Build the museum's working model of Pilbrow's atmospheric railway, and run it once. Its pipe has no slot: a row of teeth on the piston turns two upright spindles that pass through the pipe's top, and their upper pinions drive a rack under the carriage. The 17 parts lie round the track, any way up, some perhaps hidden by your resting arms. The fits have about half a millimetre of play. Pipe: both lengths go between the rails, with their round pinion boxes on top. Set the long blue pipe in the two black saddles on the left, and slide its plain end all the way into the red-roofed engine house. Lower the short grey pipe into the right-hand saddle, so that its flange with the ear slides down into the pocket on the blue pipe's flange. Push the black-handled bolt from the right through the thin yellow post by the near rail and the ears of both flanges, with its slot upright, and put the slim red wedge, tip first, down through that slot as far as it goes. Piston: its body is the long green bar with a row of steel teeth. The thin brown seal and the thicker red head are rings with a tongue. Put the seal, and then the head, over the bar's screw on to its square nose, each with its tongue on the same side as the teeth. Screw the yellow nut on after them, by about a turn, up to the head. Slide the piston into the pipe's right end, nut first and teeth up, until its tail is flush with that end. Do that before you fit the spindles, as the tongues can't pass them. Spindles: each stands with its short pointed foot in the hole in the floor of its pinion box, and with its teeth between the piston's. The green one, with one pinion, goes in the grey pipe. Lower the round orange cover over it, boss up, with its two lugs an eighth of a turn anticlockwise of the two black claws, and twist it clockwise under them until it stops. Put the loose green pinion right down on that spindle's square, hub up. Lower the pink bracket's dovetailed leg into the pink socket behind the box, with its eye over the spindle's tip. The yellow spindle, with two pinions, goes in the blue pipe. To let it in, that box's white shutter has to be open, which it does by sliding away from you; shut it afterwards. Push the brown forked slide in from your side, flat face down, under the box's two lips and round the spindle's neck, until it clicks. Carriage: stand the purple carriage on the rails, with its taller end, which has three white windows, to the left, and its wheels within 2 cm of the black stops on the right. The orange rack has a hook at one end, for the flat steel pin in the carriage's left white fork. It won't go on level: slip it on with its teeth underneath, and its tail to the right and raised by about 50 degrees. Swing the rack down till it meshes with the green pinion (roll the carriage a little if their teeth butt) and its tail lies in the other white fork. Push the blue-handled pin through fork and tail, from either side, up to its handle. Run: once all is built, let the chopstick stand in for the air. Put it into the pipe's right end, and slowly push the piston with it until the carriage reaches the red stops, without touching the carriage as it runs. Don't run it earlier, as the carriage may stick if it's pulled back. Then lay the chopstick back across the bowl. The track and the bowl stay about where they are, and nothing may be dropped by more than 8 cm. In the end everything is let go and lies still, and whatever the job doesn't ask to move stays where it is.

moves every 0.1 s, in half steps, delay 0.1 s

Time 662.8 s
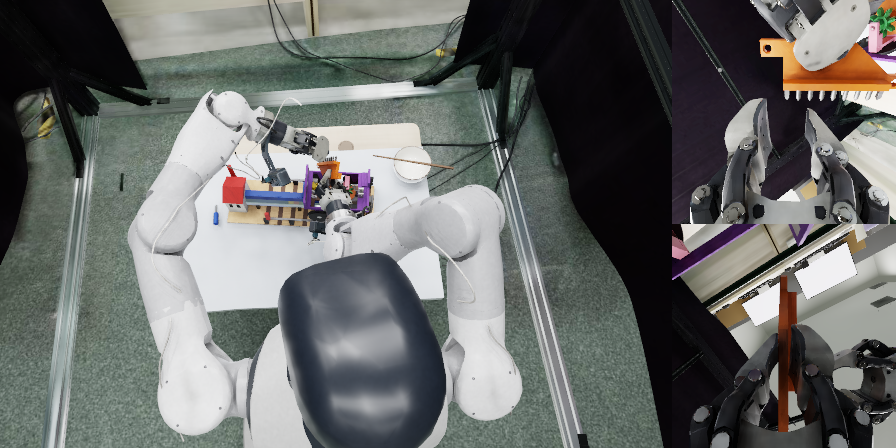C570 R500751377480535591412453499008e557665312 L501734380584552485455583533031e427684315

R501504499
R501504499
R501504499
R501504499
R501504499
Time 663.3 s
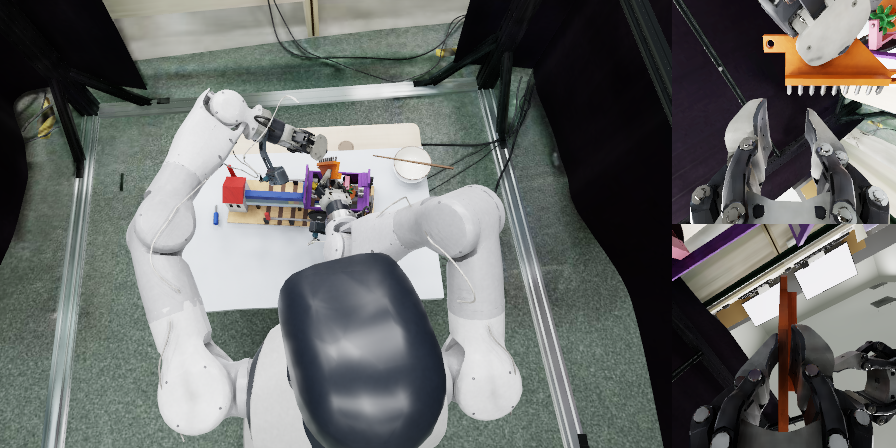C570 R500751377480535591412453499008e557665312 L500733381584552486455583534031e426683315

hold
hold
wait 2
R503502500488506508492 L477496496500498500469
R504502498474512514492 L454492491497496500469
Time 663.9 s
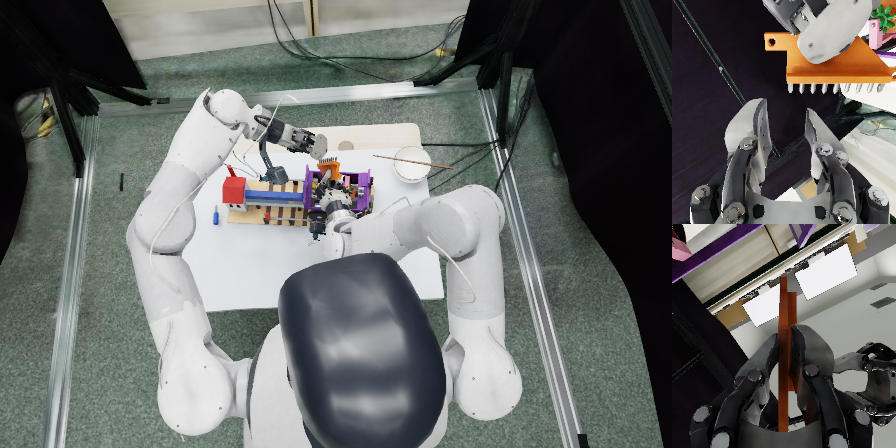C570 R500752376480537591412452501008e558665312 L499732381584552486455583533025e425683314

R503492503475512516492 L438492482496486502482
R500488506481510515492 L437492471496480502500
R502494504481510512492 L441490464494480500500
R502494504482512511492 L444492461493480502500
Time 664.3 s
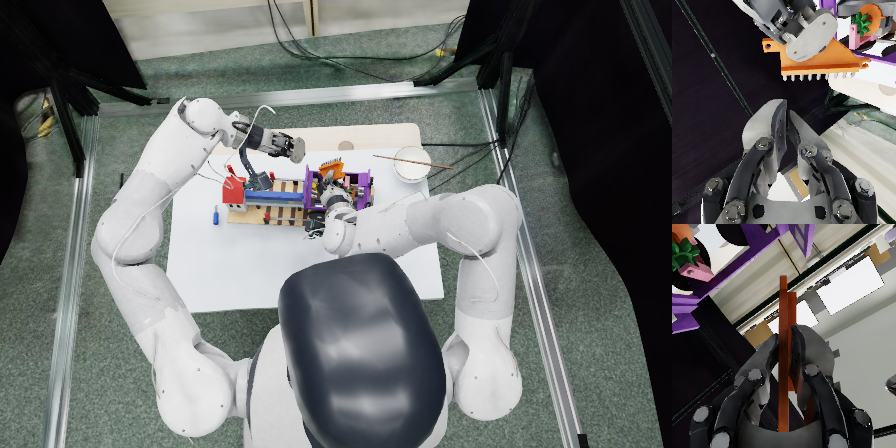C570 R501753376483551584418445517008e565663312 L487730378585552494451583526000e413677307

R502492504482512511492 L442492460493480502500
R500492503482512511492 L441490458493480499500
R502492504482512511492 L440492460494478498500
R500494503482512511492 L440492460494478498500
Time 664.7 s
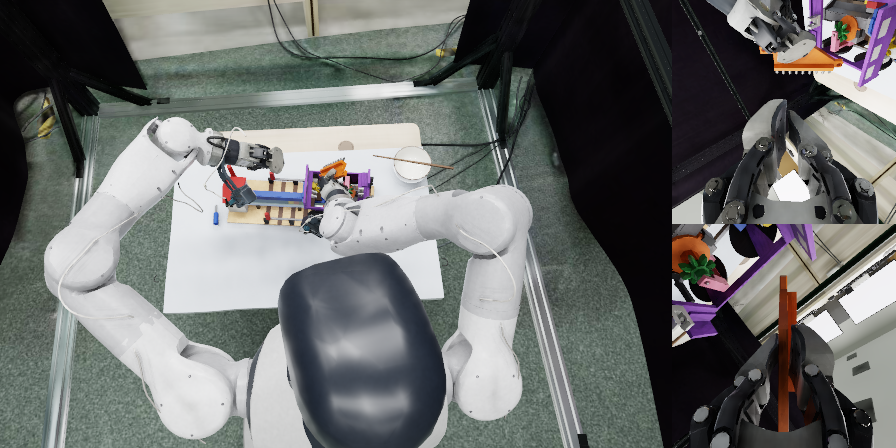C570 R502753376486562577424443532008e569663312 L475728370585552506448584514000e399673294

R503494503482514511492 L441490458494478498500
R502494504482514511492 L442490460494478498500e443518420
R502494504481514510492 L442490460494478498500e447526418
R500496503482516508492 L444486461496478496500
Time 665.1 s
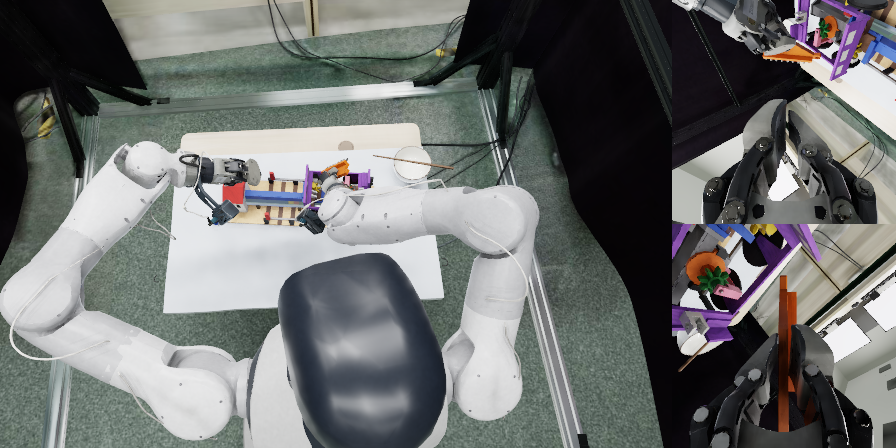C570 R503753375488571569432444547008e572664312 L462727363584552517447585501000e387674278

R500494503484516509492 L444488461497480495500
R503496503482516508492 L441490461495478493500
R503496503482516508492 L443490462494478495500
R500496503482516508492 L444500464495478493500
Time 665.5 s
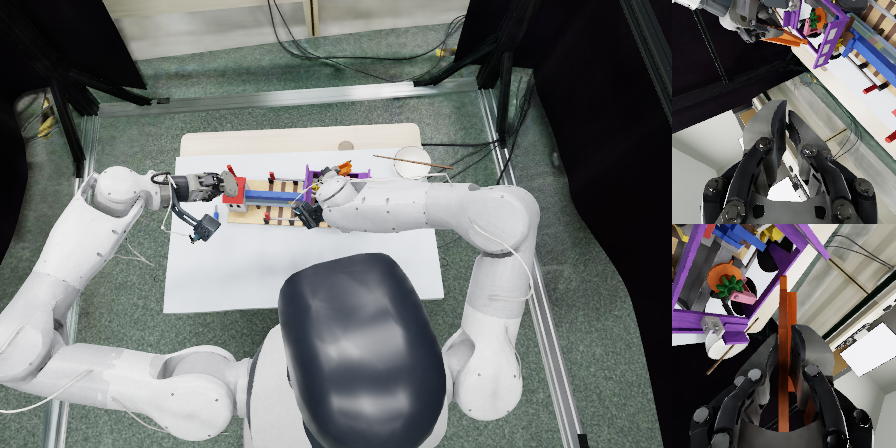C570 R504753375491580560441448562008e573665313 L449725355581550529451586489000e379681261

R503496503481518507492 L445512462497476492500
R503496505485516505492 L451520467495478493500
R500496506485516505492 L492534491497480492500
R501498501483516504492 L525550511497480492500
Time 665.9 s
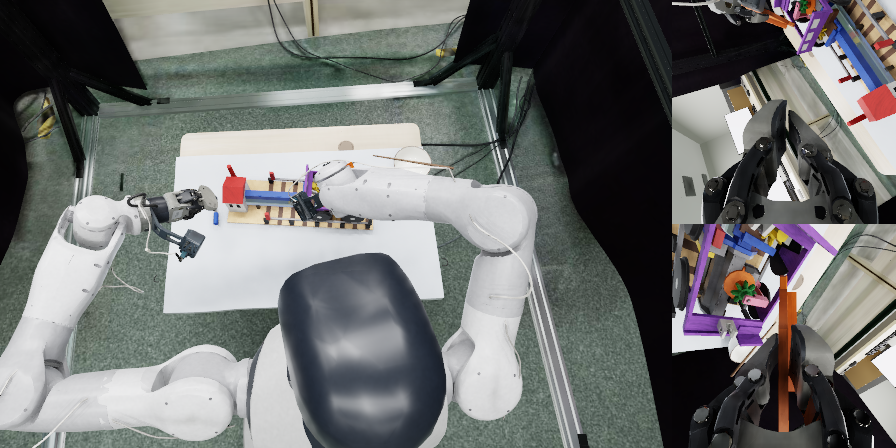C570 R504754375494587549452454575008e573666314 L439728350578547541458588479000e377691246

R500496503485516505492 L537564509494482492500
R501498501483518504492 L541562515494480492500
R501500501483518504492 L546560517492480491500
R500498503485518502492 L550560515492482491500
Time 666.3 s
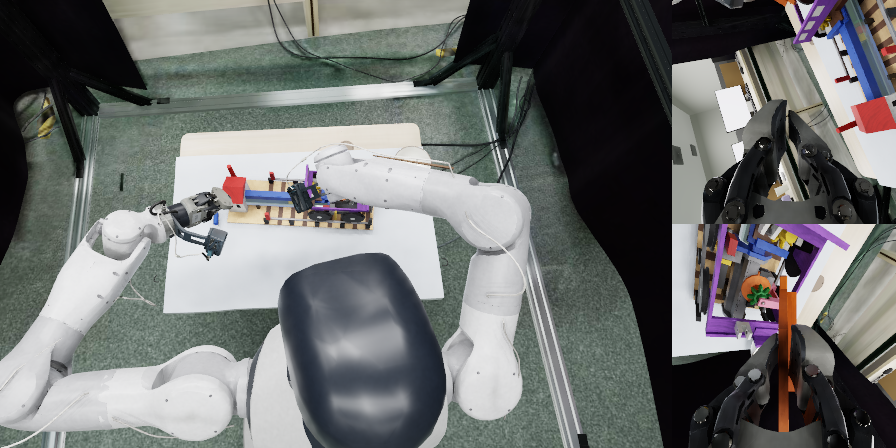C570 R505754375497592538463464586008e571667315 L445738354573543553468590471000e377691248

R500500503483518501492e476504503 L549562517494482492500
R497500503485518502492 L549562517494482492500
R503500505486518501492 L549562517492482491500
R503502503484518500492 L549562517492484491500e516500573
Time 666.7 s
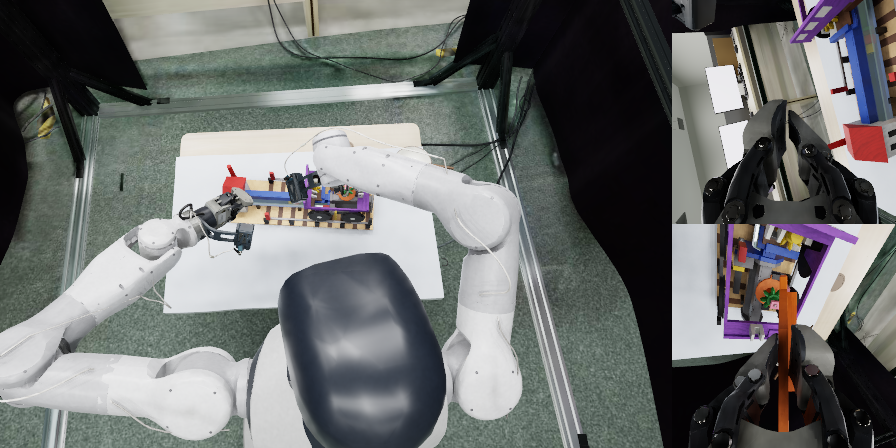C570 R505754374500596527476474593008e567669316 L454748360567539563480591464000e378686259

R500502503484520500492 L550562515494484489500e518512573
R497502503484520500492 L549556520495482488500
R497502503484518500492 L548558518495482490500
R497502503484518497492 L549558520497482489500
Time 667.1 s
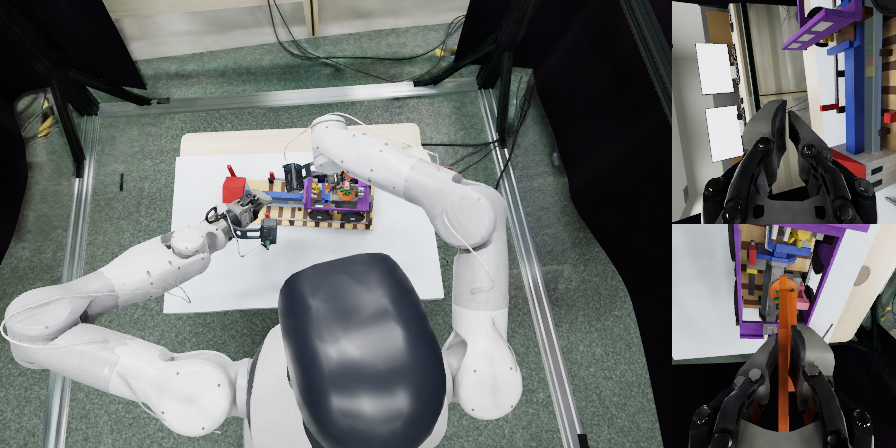C570 R506755374503599514489486598008e563672317 L464758365561536571493591460000e382687274

R499502504486518498492 L546556517497484489500
R499502504493512499492 L529538507495492493500
R497506503493510499492e471504496 L523528507498492493500
R493508499491510498492e463508497 L523526513501490493500
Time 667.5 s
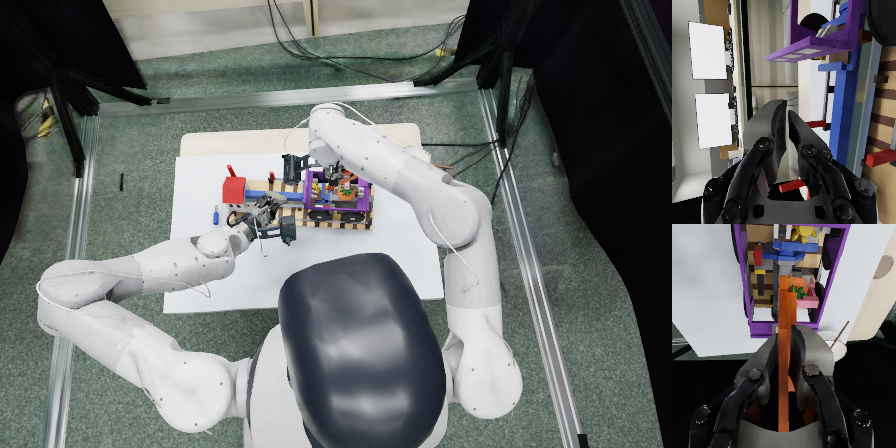C570 R505756374505600504500496600008e558676318 L471766369556533576503591458000e389692287

R499506507496510496492 L527530508498492493500
R496506504494508498492 L520524507497492495500
R496506502496504499492 L512516505
R492508501 L511512502
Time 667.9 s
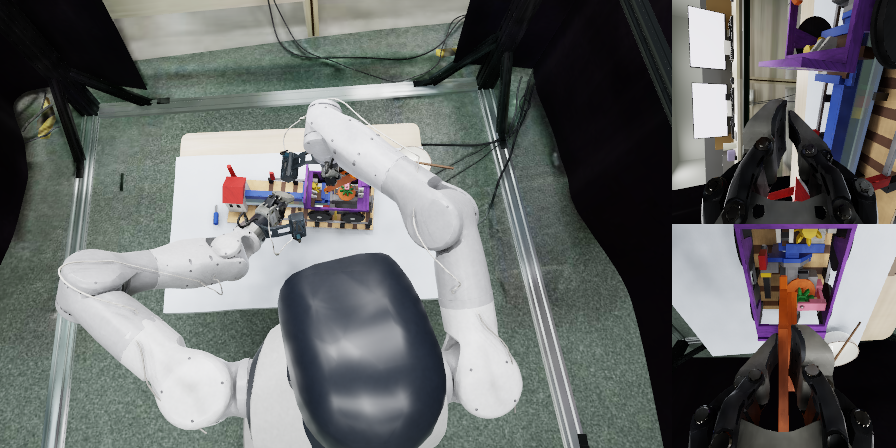C570 R505757374508600499506500600008e552679318 L475771371553531579509590458000e393696292

R492510501 L510510504
R489512501e481500494 L511510502
R490510502e481500494 L509510505
R493508505 L510510504
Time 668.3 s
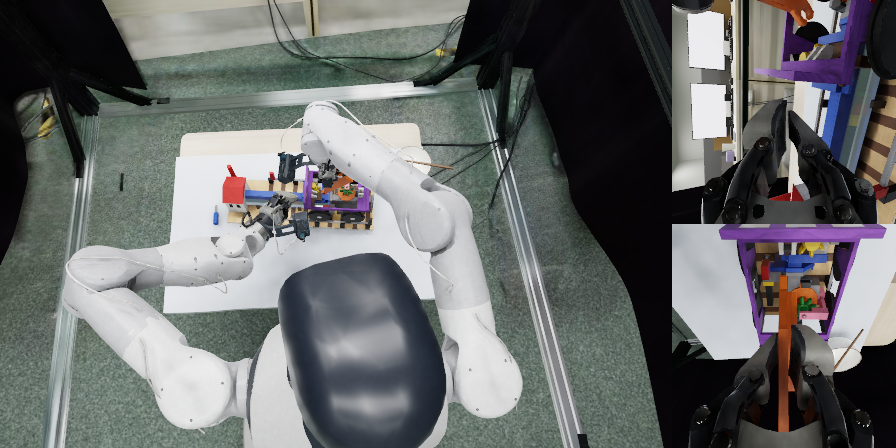C570 R503760374507600499506501600008e550680318 L477772372553531579510590458000e394697294

R492508503 L509510502
R494506500 L506506500
L500504500
hold
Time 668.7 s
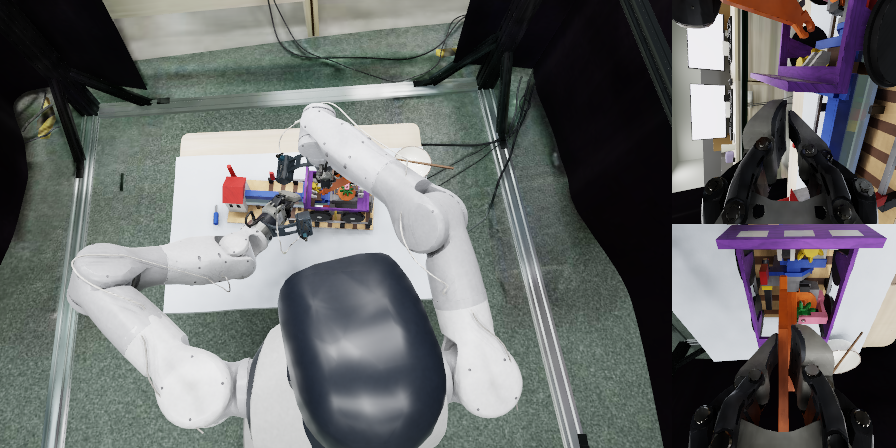C570 R502761374508600499506501600008e548681318 L479773373553531579510590458000e396698296

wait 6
R494504500 L504500498
R490508502501498499492 L507500498
R493508499 L507500498
R493508499 L508500499
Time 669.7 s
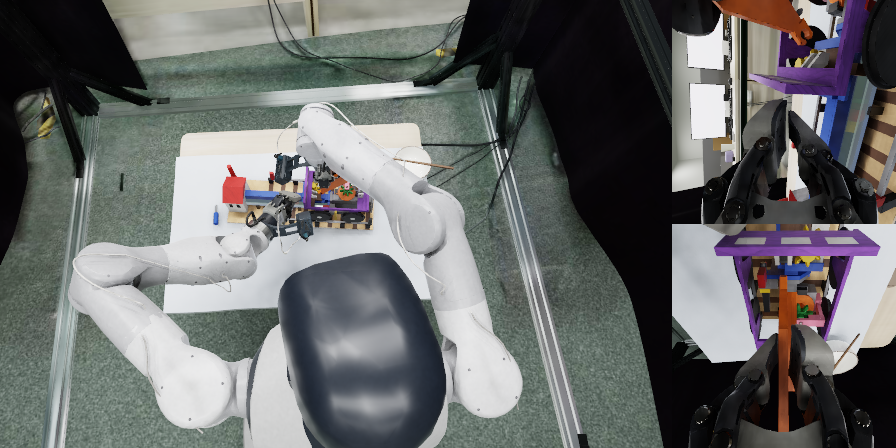C570 R501762375508600500505500600008e547682318 L479774373552531579510590458000e396698296

R492508501501498499492 L508500499
R493508499 L506500500
R496504499
hold
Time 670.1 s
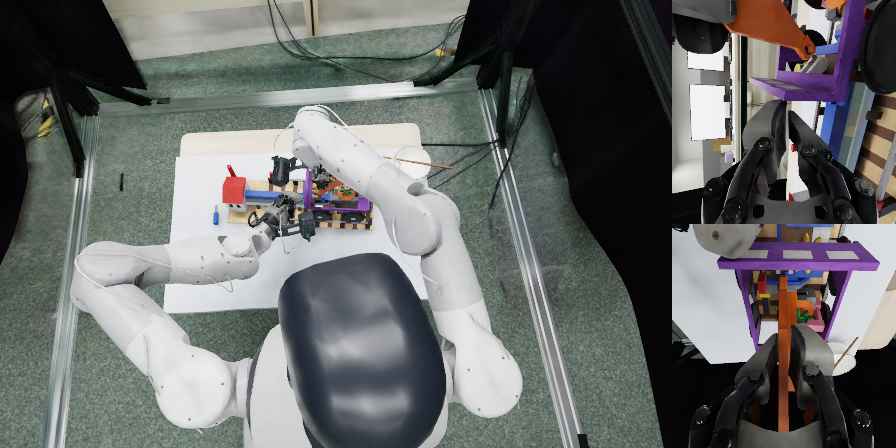C570 R499763375509600500504499600008e545683318 L480774373553531579510590458000e397699297

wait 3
R501506499
R501508499501500499492
R499510499
R496508499
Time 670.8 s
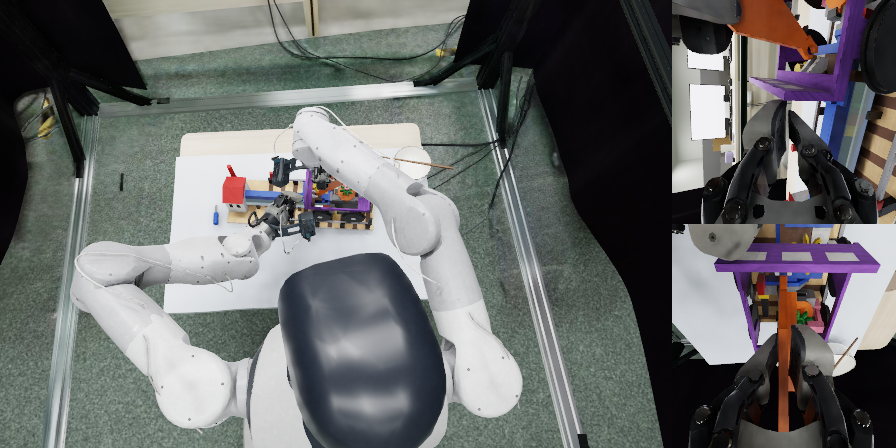C570 R499764375509600501504499600008e545684318 L480774373553531579510590458000e397699297

R494508500
R493508502
R493508502
R494508500
